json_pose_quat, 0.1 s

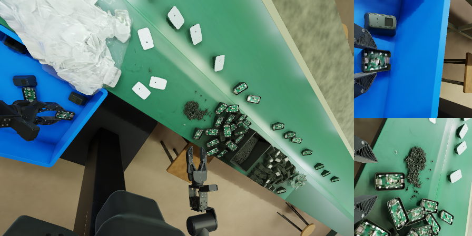R 210 -264 55, 72 32 -62, 41 -91 0, 57. L 5 317 -80, 8 -66 -74, -99 -12 0, 41. Camera 350 312 714, -9 -50 -86, 60 -72 35
{"right": {"position": [0.210, -0.264, 0.055], "rotation": [0.091, -0.880, -0.186, -0.427], "gripper": 0.057}, "left": {"position": [0.005, 0.317, -0.080], "rotation": [0.238, 0.700, -0.618, 0.267], "gripper": 0.041}}

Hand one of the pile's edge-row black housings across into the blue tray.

{"right": {"position": [0.217, -0.262, 0.049], "rotation": [0.091, -0.880, -0.185, -0.427], "gripper": 0.056}, "left": {"position": [0.006, 0.316, -0.080], "rotation": [0.238, 0.700, -0.618, 0.269], "gripper": 0.057}}
